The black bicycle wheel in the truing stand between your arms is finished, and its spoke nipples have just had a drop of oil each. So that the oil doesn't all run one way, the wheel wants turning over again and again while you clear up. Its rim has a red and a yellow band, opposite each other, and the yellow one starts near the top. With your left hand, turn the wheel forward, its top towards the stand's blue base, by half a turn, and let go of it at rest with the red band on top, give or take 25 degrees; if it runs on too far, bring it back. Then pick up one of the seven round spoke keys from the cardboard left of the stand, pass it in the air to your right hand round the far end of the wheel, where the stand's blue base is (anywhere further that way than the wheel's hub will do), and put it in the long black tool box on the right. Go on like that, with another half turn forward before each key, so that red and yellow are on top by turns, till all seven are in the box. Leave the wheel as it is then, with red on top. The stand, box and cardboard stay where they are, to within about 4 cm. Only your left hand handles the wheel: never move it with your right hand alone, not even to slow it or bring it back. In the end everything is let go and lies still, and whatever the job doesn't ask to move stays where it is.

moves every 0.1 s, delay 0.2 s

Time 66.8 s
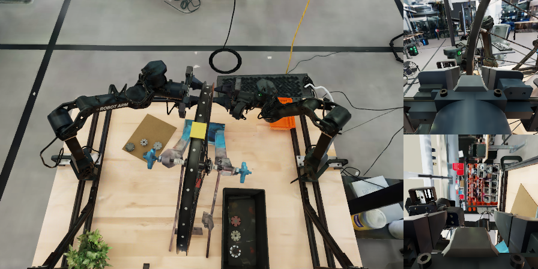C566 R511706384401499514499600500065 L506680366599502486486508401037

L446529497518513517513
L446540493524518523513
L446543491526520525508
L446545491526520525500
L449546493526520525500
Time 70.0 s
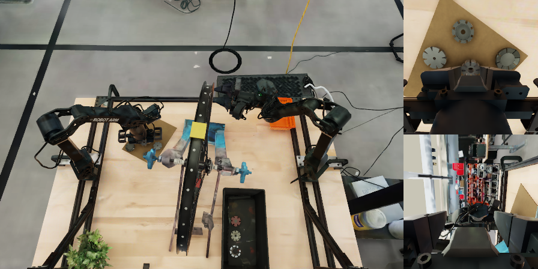C566 R511706384401499514499600500065 L436759354500600501400500493031

L507468505505506494490
L514456509510512489490
L524454516517519482490
L529460519521523478490
L532463521523525476490
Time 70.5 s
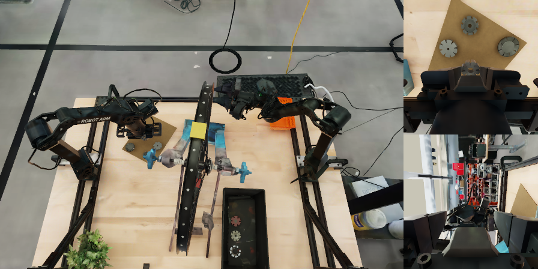C566 R511706384401499514499600500065 L441743357514598512401514507031

L531463521524526476490
L532463519523526476490
L534464519523526476490
L539465518523525476490
L542466518524525476490
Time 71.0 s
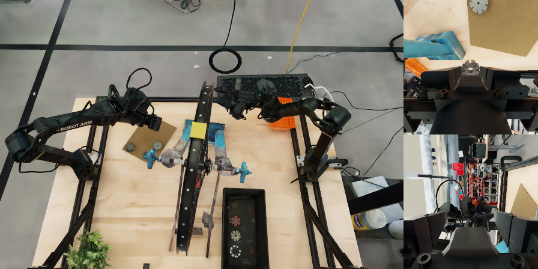C566 R511706384401499514499600500065 L456728367558576529424537554031

L548469517524526476490
L550473517523526477490
L556474516523525477490
L559477516523525477490
L557480514521523478490
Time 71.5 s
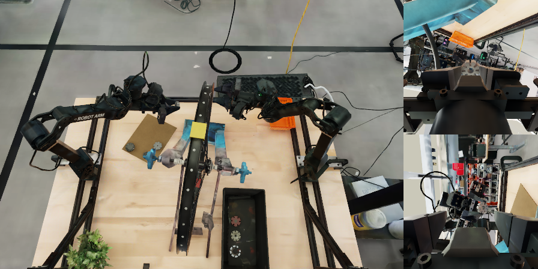C566 R511706384401499514499600500065 L480714377592534516473529592031

L553482513519521480490
L538487509513515486490
L524493505508509491490
L511497502504504496490
L503499501
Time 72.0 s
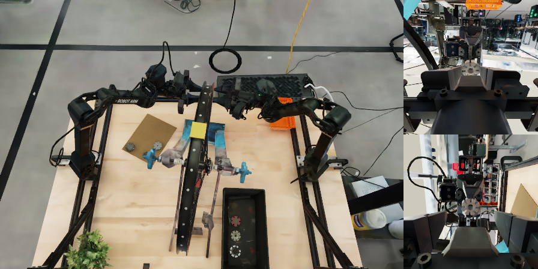C566 R511706384401499514499600500065 L505706384599501487513502599031

hold
hold
hold
R492500502500501500495
R484500503500500500495
R480500503
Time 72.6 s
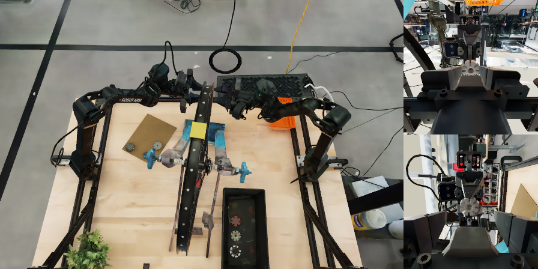C566 R510706384401499514499600500065 L506705384599500486514501599031

R481500504
R488500503500500500460
R495500501500501500460
R499500501500501500460
R500500501500500500470
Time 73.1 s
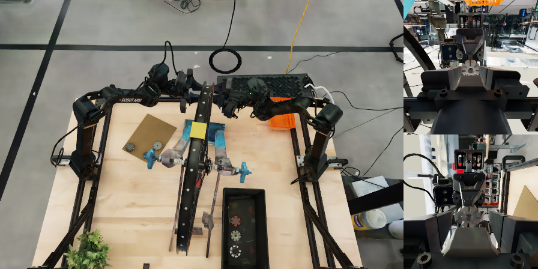C566 R503706385401499514499600501040 L506706384599500486514501599031

R500502500499500500470
R500501500500500500470
L500500500500500500518
L499500500500500500518
R508502499 L490499501500500500516
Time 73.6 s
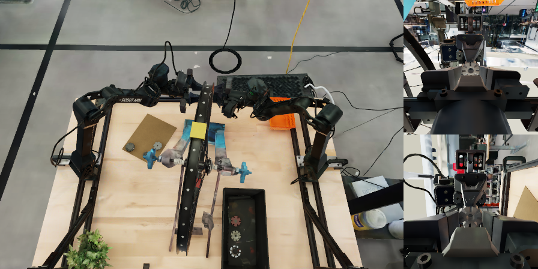C566 R502706385401498515499600501030 L506706384599500486514501599031

R517500499 L482500500
R533503487501498496490 L468491490
R544506475503495492490 L457482480
R542511456506492485490 L460469465500500500490
R535513445507490480490 L468462455500500500490
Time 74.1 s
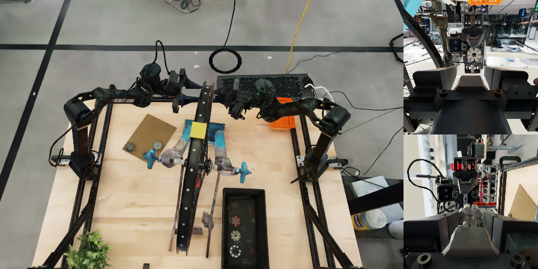C566 R514707381401504512504600502030 L495701380599500486514500599047

R532514437507489478490 L472459450499500500494
R533517438506489478490 L471458452
R533513438507489479490 L472460450
R533514439507489479490 L473463448
R533514439507490479490 L474468444
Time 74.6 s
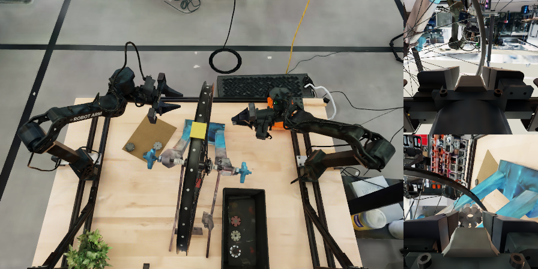C566 R530713354406535497534593516030 L481681359599499486514500599038

R533514440507490479490 L475472442498500500500
R533513439507489479490 L478478439
R534513439506489479490 L479482437
R530511438507487480490 L482489436498499500500
R526511436508485480490 L484493435
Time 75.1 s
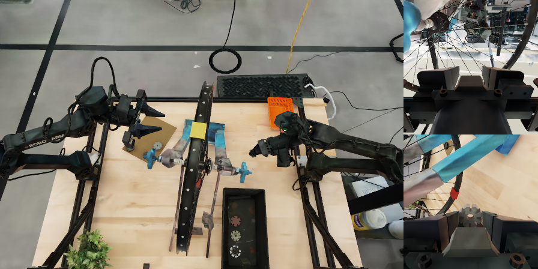C566 R548720323427568487560571537030 L470666329599499485515500599038

R517510433510481482490 L488500436497499501500
R510510432512477483490 L491504434
R498508432513472486490 L497511434
R491507432514469488490 L502515434
R483505433514467490490 L508523436501500501500
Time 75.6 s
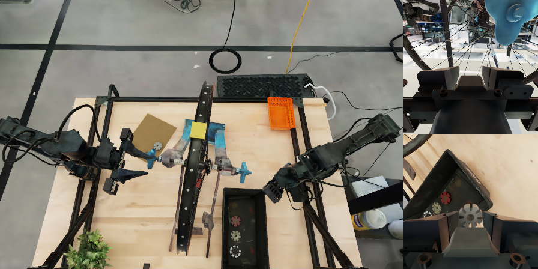C566 R558726287462591484558537572030 L464665291599499486514500599038

R478504434513465491490 L512527437502500501500
R476511438512467491490 L518535441504500501500
R478518438512469490490 L522537444504499500500
R482534449510481489490 L524538450504499500500
R486547460508491489490 L523538453504500500500
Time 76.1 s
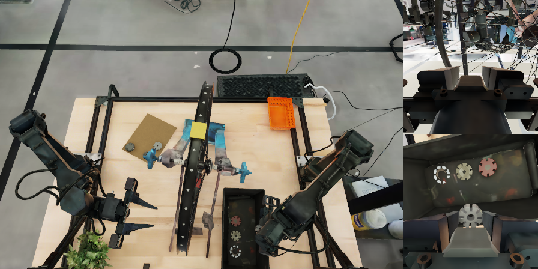C566 R549730258484598489516513598030 L470678262599500485515496599038

R490544474505498492490 L518527468503499500500
R493534483503500495490 L511518479
R497524492 L505507491
R499519497 L502503497
R500509499500500501514
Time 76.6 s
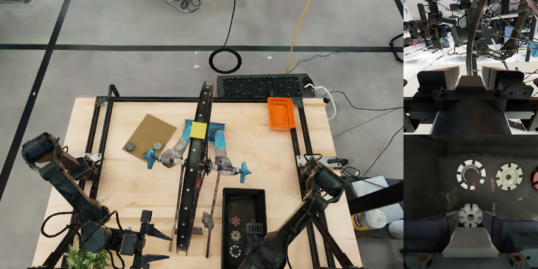C566 R544750243500600500504500600030 L479692245599501486514490598038

R500502499500500500514
R499499499500500500513
hold
hold
hold
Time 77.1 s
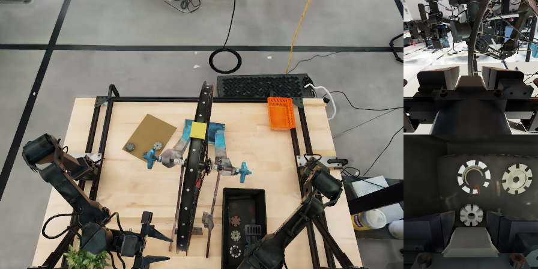C566 R544753242500600500504500600043 L479692245599501486514491599038

hold
R501491500 L510499498
R501482501 L521498498
R504466510497500504500 L525497497
R507455520495500507500 L525498494
R511453531493505510500 L515499496500501500470
R513458538492509510500 L506500498500501500470
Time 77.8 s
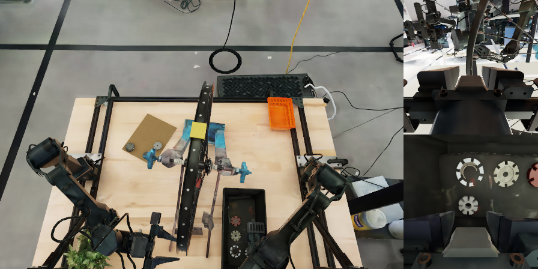C566 R545744245497600497504503600043 L487692244599501486514490599038

R517473547491518509522 L500499499499501500482
R518485551489525508522
R520494555489530508514 L500492500496500501500
R520495555488531508500 L499483500492500501500
R517495557488530509500 L499462503483500503500
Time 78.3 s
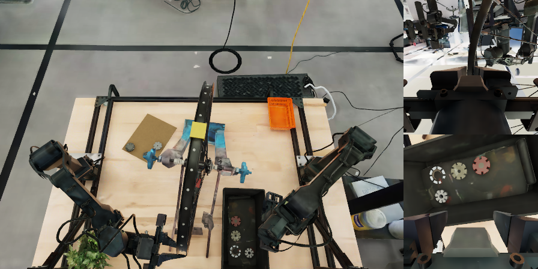C566 R553728269476596485534523591065 L489691243599502485515492599011

R513494558488529510500 L499445507475500504500
R507493559489526512500 L500433514469501505500
R502493559489524513500 L501430521467500505500
R495491559490520515500 L503433530467501506500
R490490558491517517500 L505436537467500506500
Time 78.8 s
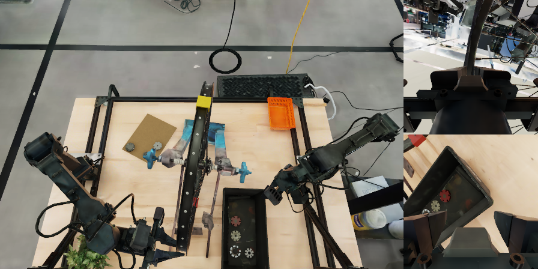C566 R558725296453587484564545562065 L490668245599501484515530594011

R483489557493514519500 L506443544468500506500
R479489556494512519500 L506446549468500505500
R477487554495510519500 L507454554468501505500
R476486554495509520500 L508460559468501506500
R476488554494509520500 L509468563468501506500
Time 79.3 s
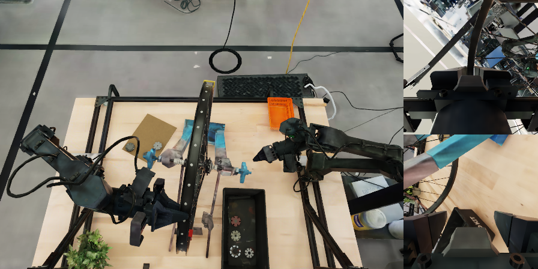C566 R550718324425565489558573536065 L493638265599500484510578562011

R476487554494509520500 L509474565468501506500
R476487553493510519500 L510485566468501506500
R476487553493510519500 L511491567468501506500
R477487554494510520500 L512501568468501506500
R477486554494510520500 L511508566469501506500
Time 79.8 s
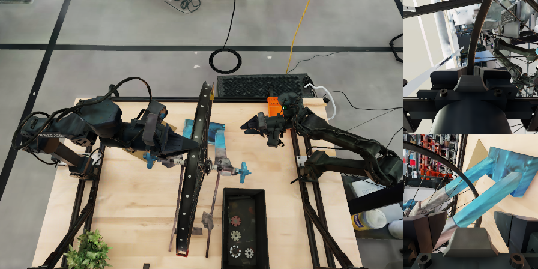C566 R537713351407537498536592517065 L498624299599500485501600508011

R475486552494509520500 L512519565469501507500
R474486553494509519500 L512525563468502507500
R467489542496507515500 L512534560467502506500
R460492531497505510500 L511541557467502506500
R465496517498502505500 L510548552468501506500
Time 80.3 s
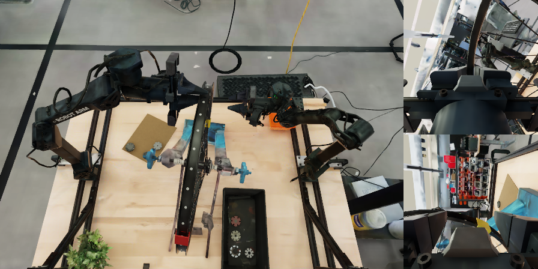C566 R522706379401503513503600502065 L504633337599500487493585447011

R474499508 L510553547468502507500
R487500503 L509559540467502507500
R496499501 L507563534467502507500
L507563525469501506500
L506561518470502505500
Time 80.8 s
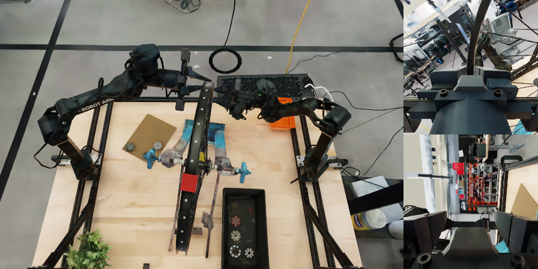C566 R511706383401499514499600500065 L507657359599501487488546412011

L504545510479501504500
L503529504486501502500
L502512500494501501500
L502505499
hold
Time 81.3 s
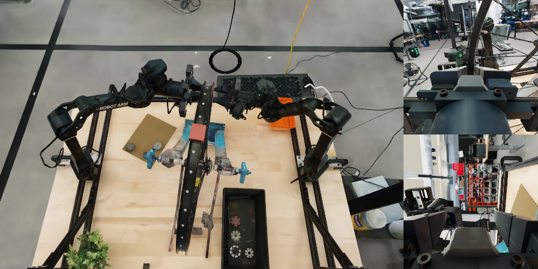C566 R511706384401499514499600500065 L508679366599501486486509401011

hold
L501501498
L501501499
L501502498
L501501499
L501501498
L501501499
hold
L501501499
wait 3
L501502499
hold
L501501499
L501502499500500500527
L500501500500500500527
L492502500500500500517
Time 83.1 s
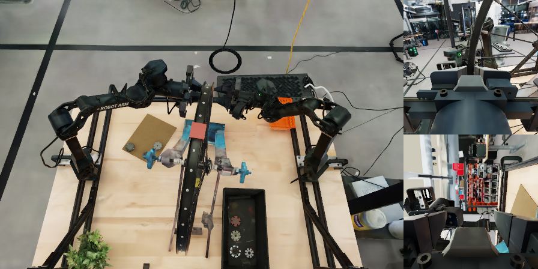C566 R511706384401499514499600500065 L508680365599501485485508401020

L484501503
L467509501505504505500
L453515498510507509500
L447529491518513517513
L449539485524518523513
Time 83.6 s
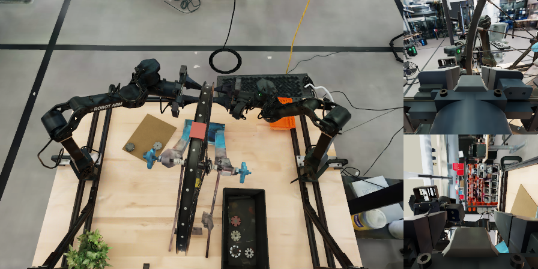C566 R511706384401499514499600500065 L496683365598508481480513403036

L449544480526521526508
L449545481526520525500
L450546482526519525500
L453549482526520526500
L455551482526520526500
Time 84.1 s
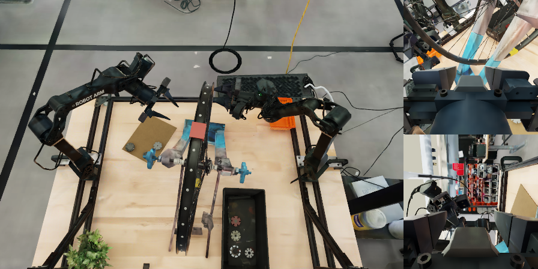C566 R511706384401499514499600500065 L470703356573558464438532428049

L457551482526520525500
L461554481526519525500
L464555481526519524500
L467553482524518523500
L471549484522517521500
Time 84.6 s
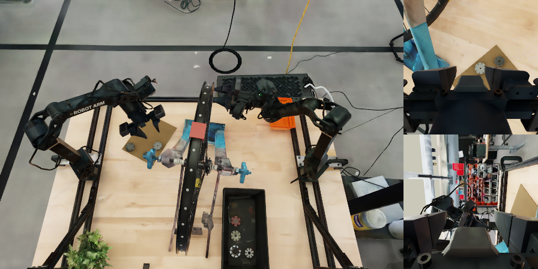C566 R511706384401499514499600500065 L450726346530592477408521466049

L479535489516512515500
L487522493510507509500
L495509497504503504500
L498503499
hold
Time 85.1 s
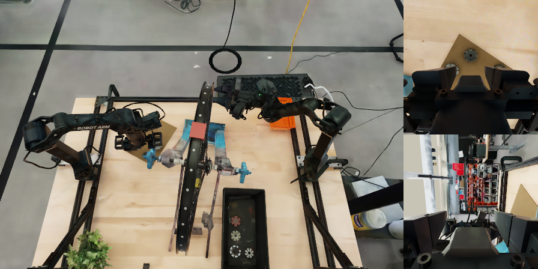C566 R511706384401499514499600500065 L439744339500600501400500493049

hold
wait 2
L502508498
L502517497
L502528497
L502535497
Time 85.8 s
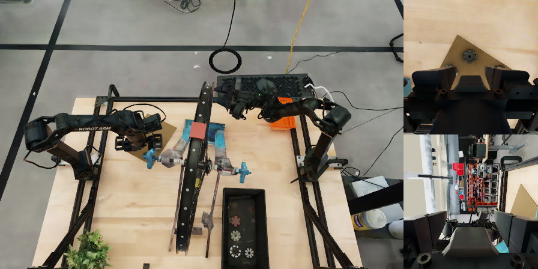C566 R511706384401499514499600500065 L439746339500600500400500493049

L502529498
L502519499
L501509500500499500460
L499504499500500500460
L500501500500500500462
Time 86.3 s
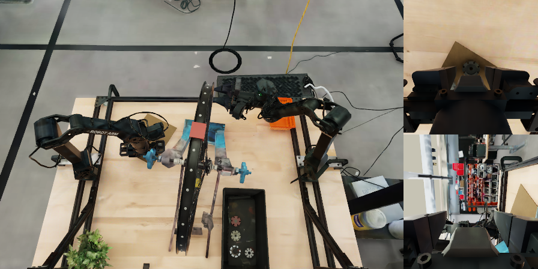C566 R511706384401499514499600500065 L440758338500600501400500493043

L499501501500500500469
L500492500500500500469
L500485500500500500469
L507468507505506494490
L512456513510511489490
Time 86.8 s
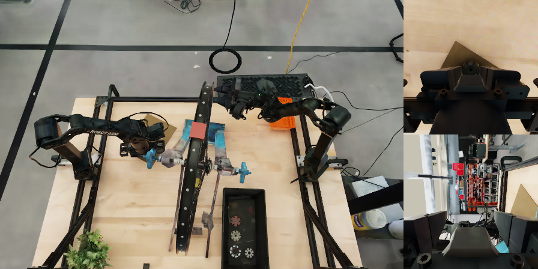C566 R511706384401499514499600500065 L440757338500600501400500492031

L522455523517519482490
L527460529521523478490
L530463532524525475490
L530463531524525475490
L531463530524526476490
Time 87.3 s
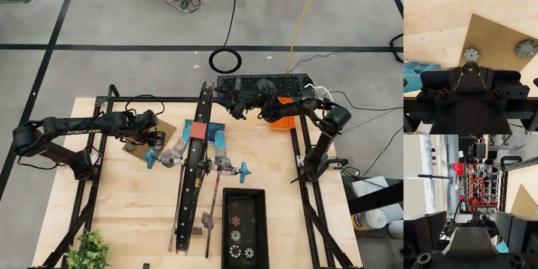C566 R511706384401499514499600500065 L449738348529594520406524523031

L533463529523526476490
L536466528523526476490
L540467527523526476490
L545469527524525476490
L548471527524525476490
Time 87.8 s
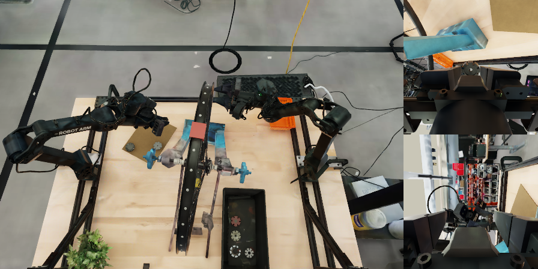C566 R511706384401499514499600500065 L466722364574561528442538572031

L552475526523525476490
L555477525523525477490
L554479524521523478490
L551481521520522480490
L535487514514515486490
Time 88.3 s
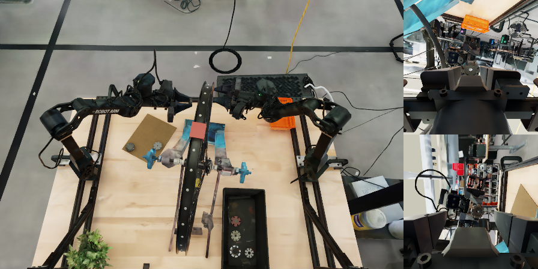C566 R511706384401499514499600500065 L493710378598517504493518598031

L522492509508509491490
L510496505504504496490
L503499502
hold
hold
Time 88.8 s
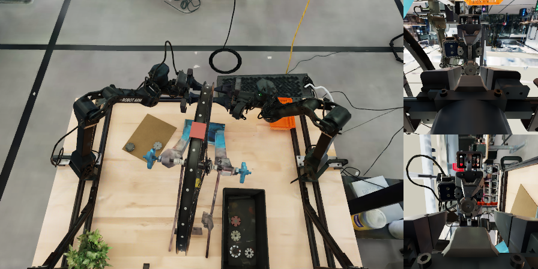C566 R511706384401499514499600500065 L506705384599500486514500599031

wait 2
R493500502
R484499502
R480499503
R481500503
R488499503501501500460
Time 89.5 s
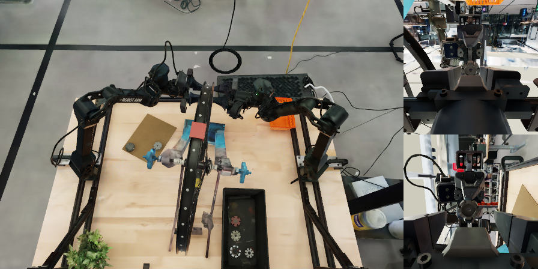C566 R507706384401499514499600500065 L506705384599500486514500599031

R495500502501501500460
R499500500500500500460
R499500500500500500465
R500501500500500500470
R500501500499500500470
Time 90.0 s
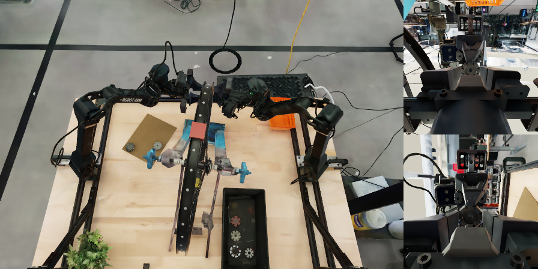C566 R503705385401499515499600502031 L506706384599500486514501599031

R500501500499500500470 L499499500500500500519
L499499501500500500519
R509501499 L491499500500500500516
R518501499 L483500500
R534503486502497495490 L467492490
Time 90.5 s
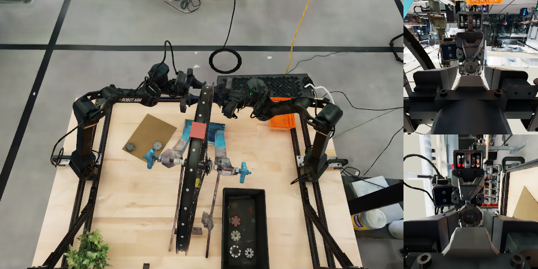C566 R503706385401499515499600501031 L506705384599500485515500599047

R545506472504494490490 L457482479
R543512454506492484490 L460470465499500501489
R536514442507490480490 L468463455499500501489
R533515436508488478490 L471459450499500500493
R534515437507489478490 L471460450
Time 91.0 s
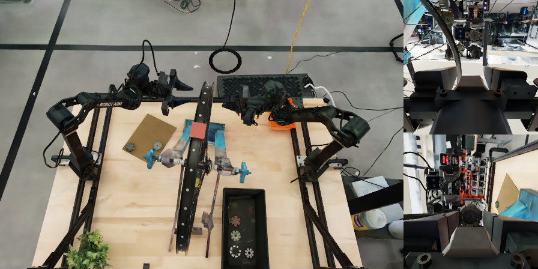C566 R521709372401514507515599506031 L489695374599500485515500599042

R534514437507489478490 L472461450
R535515437507489478490 L473463447
R534514437507489478490 L474468445
R534513438508489478490 L475473442
R534512438507489478490 L477478439498500500500
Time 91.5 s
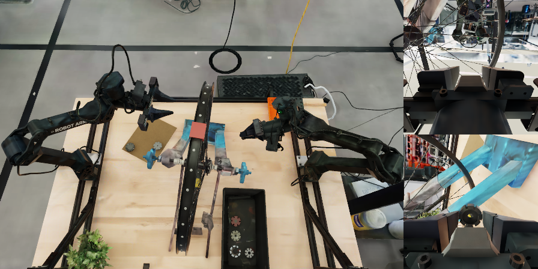C566 R540717336417554490550582528031 L475672345599499485515499599038

R535513438507489479490 L479483437
R531513436508486479490 L482491436497500501500
R526512434510483480490 L484494435
R512510432513475482490 L488500435498499501500
R501509431515469484490 L491504434498499500500
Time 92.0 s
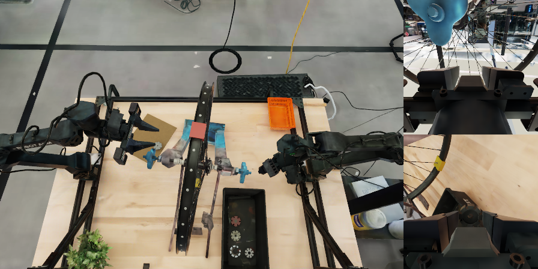C566 R556722308442580485565557550031 L467664315599500484516500599038

R487508435516463487490 L496512434
R480506439516460490490 L501517434500499501500
R475511443515460490490 L508524435502500502500
R474516442515462490490 L512527437
R478533450512476488490 L518534441503499501500
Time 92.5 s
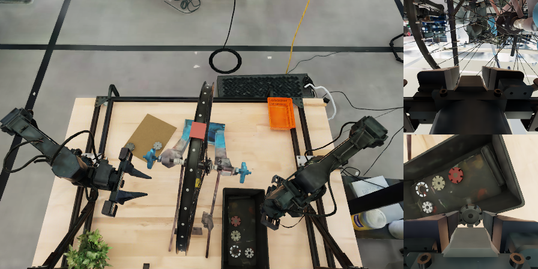C566 R553728275475596485532522592031 L465668280599499485515500599038

R483548458510487487490 L521537444504499500500
R489546473507496490490 L523539451505499500500
R492536481504499493490 L524538454505500500500
R496525491502500497490 L517528468503500500500
R497519497 L512520480502499501500
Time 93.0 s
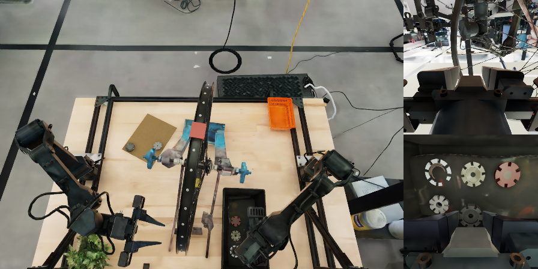C566 R545747255498600498504502600031 L475686252599501485515493599038

R499510500500500500515 L505509491
R500502500500500500515 L502503497
R499499500500500500513
hold
hold
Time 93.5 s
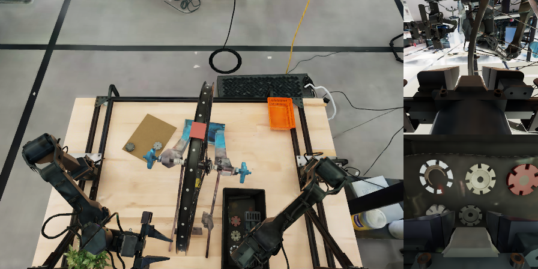C566 R544753253500600500504500600043 L479692245599501485515490598038

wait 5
R501492500 L510501499
R501484500 L520498497
R504468509497500504500 L525497495499501499500
R507458519495500508500 L524496495
R511456527493504510500 L515498497499500500470
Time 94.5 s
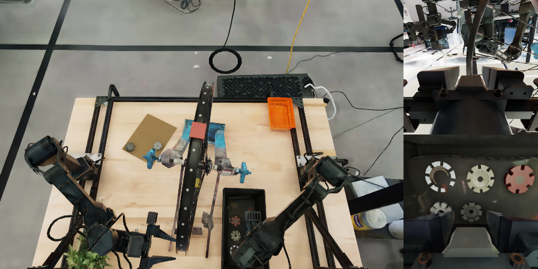C566 R544748254499600499504501600044 L484692245599502486514490599038

R513458532492508511500 L506499499500500500470
R517471541490519510522 L500500499500500500482
R520481546488528509522
R523491550487534508514 L500490500496500500500
R522493550486536508500 L499482500492500501500
